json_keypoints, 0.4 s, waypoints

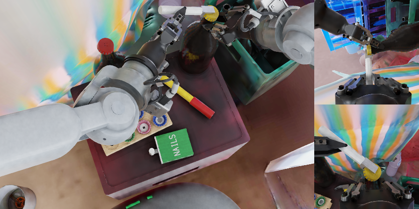R 489 -283 583, 60 29 -74, 43 -90 0, 26. L 495 -215 660, 63 -71 -33, 4 45 -89, 16. Camera 136 -25 1389, 25 -10 -96, -36 -93 0
{"right": {"points": [416.6, -317.4, 672.3, 479.2, -262.3, 583.0, 498.9, -303.9, 583.0]}, "left": {"points": [420.3, -130.3, 699.5, 496.0, -207.1, 643.8, 494.7, -223.1, 675.6]}}

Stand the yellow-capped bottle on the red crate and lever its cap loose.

{"right": {"points": [417.0, -318.5, 672.4, 485.5, -275.6, 583.1, 494.0, -293.7, 583.2]}, "left": {"points": [421.5, -121.4, 727.0, 497.3, -195.6, 670.2, 496.5, -206.6, 686.9]}}
